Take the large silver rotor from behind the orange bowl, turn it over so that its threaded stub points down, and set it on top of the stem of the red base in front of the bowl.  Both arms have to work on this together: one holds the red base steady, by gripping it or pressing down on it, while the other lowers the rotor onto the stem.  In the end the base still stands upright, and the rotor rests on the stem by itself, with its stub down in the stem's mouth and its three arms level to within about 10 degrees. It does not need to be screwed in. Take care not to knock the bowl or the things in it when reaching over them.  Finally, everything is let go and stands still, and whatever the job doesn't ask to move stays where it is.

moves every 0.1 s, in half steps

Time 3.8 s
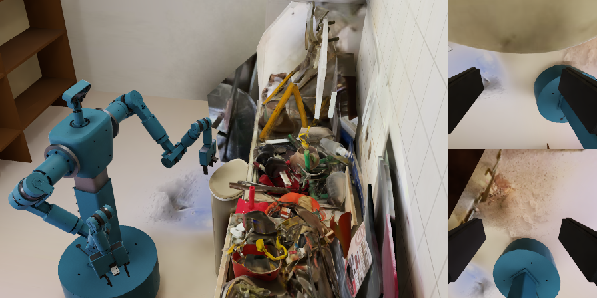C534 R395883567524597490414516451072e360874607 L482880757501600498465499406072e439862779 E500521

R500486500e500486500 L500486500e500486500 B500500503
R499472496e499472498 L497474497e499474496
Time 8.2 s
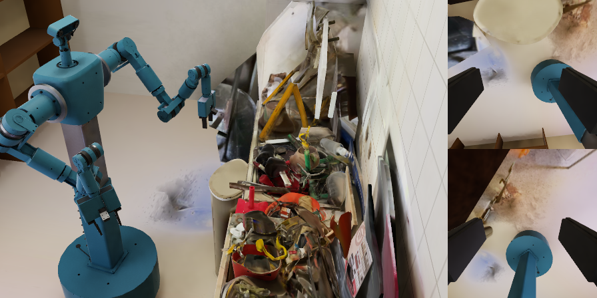C534 R395808568524597490415516451072e362800607 L482805758502600498466499406072e439788779 E500521

R499494498e492490501 L495494498e493490498
Re494498500 L497502497e495498498
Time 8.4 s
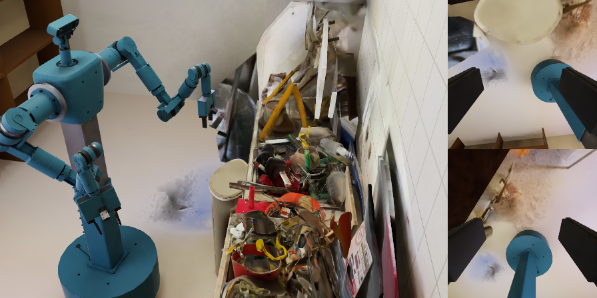C534 R395808568524597490415516451072e361799607 L482805758502600498466499406072e439787779 E500521

Re494498500 L497502497e495498498
Re494498500 L496500495e495498498
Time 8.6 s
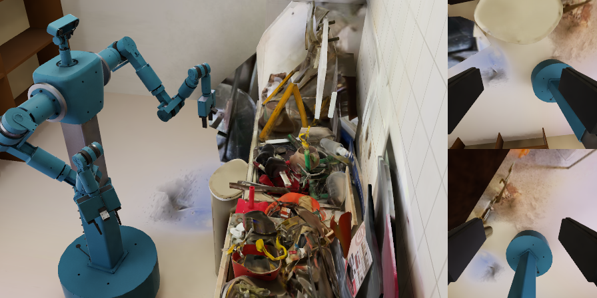C534 R395808567524597490415516451072e361799607 L482805758502600498466499406072e439787779 E500521

L498500494
L499502496
L497502497
L496500495
L496500495
L497502497
L497502497
L497500497
L496500495
L498502494
L499502496
L497500497
L496500495
L496502495 E603634
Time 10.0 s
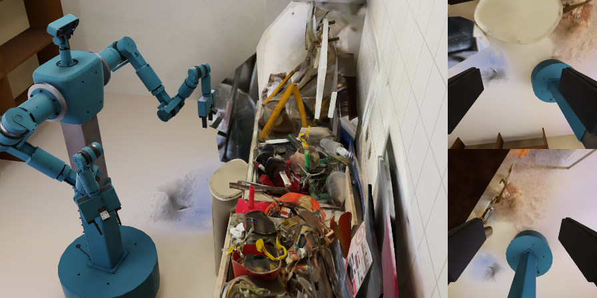C534 R395808567524597490415517451072e361799607 L482805758502600498466499406072e439787779 E504526

L497502497 E603634
L497500496 E558589
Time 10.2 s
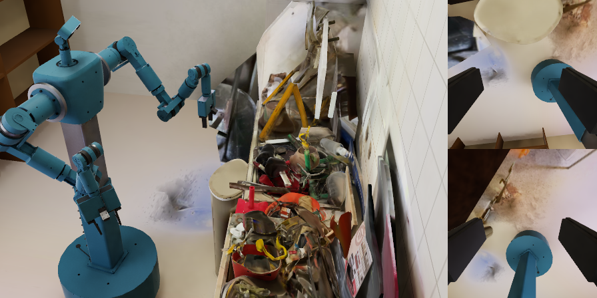C534 R395808567524597490415517451072e361799607 L482805758501600498466499406072e439787779 E518544

E514525
hold
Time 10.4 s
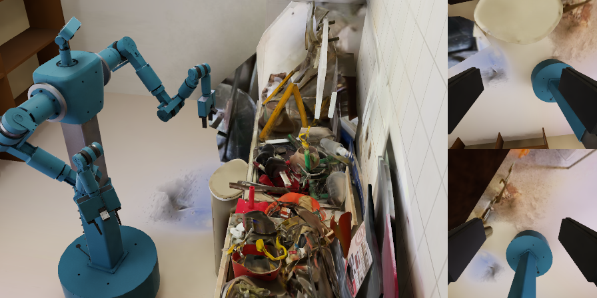C534 R395808567524597490415517451072e361799607 L482805758501600498466499406072e439787779 E520548

hold
B505499498
B510497496
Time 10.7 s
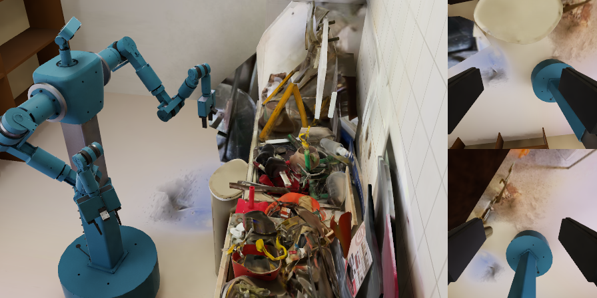C534 R395808567524597490415517451072e362799607 L482805758501600498466499406072e440787779 E521548

B514496495
B517494495
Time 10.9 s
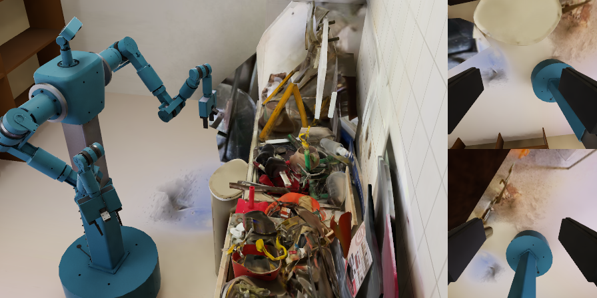C534 R397808566524597490414517451072e363799606 L484805756501600498466499406072e441787778 E521548

B518494494
B518494493
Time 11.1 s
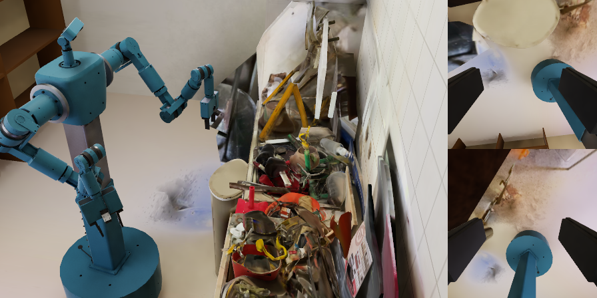C534 R398808564524597490414517451072e364799605 L487805754501600498465499406072e444787775 E521548

B518494493
B518494494
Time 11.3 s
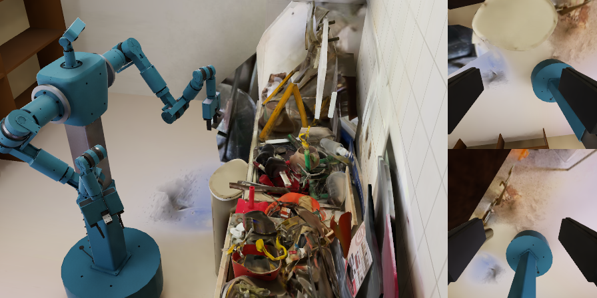C534 R399808562524597490414517452072e366799603 L489805751501600498464499407072e446787773 E521548

B518494494
B518494494
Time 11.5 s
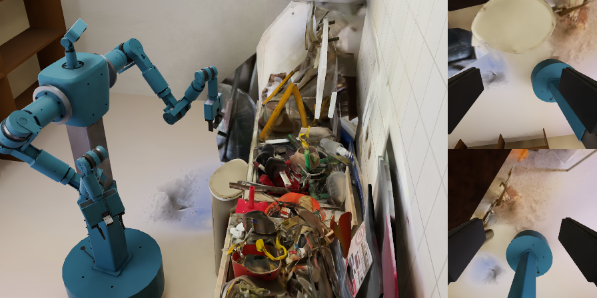C534 R400808561524597490414517453072e367799601 L491805749501600498464499407072e449787771 E521548

B519493493
B519493493
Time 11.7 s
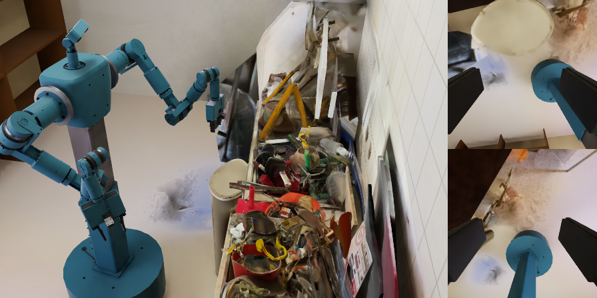C534 R402808559524597490413517453072e369799600 L494805746501600498463499407072e451787769 E521548

B519493493
B518494494
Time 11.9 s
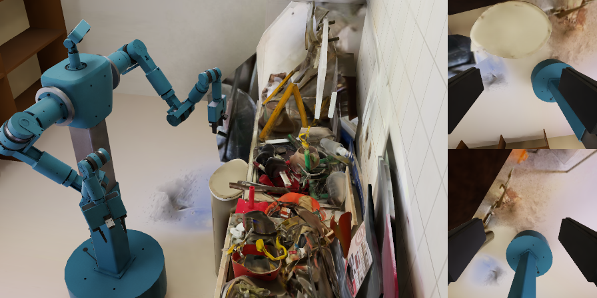C534 R403808557524597489413517454072e370799598 L496805744501600498463499407072e454787767 E521548

B518494494
B518494494
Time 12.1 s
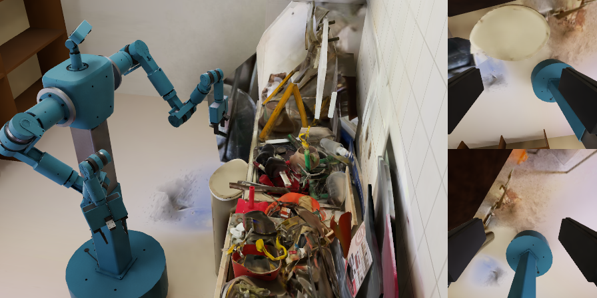C534 R404808555524597489413517454072e372799596 L498805741501600498462499407072e456787764 E521548

B518494494
B518494493
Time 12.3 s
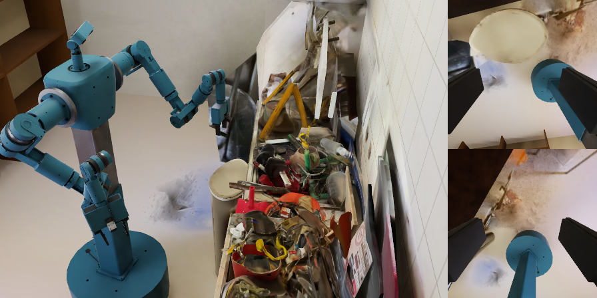C534 R405808553524597489412517455072e373799594 L501805739501600498462499408072e459787762 E521548

B518494493
B518494493
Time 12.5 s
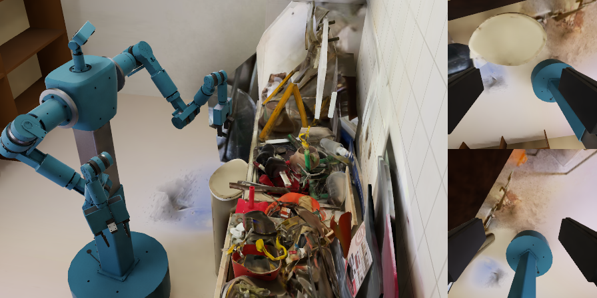C534 R406808551524597489412517455072e374799593 L503805736501600498461499408072e461787760 E521548

B518494494
B518494494
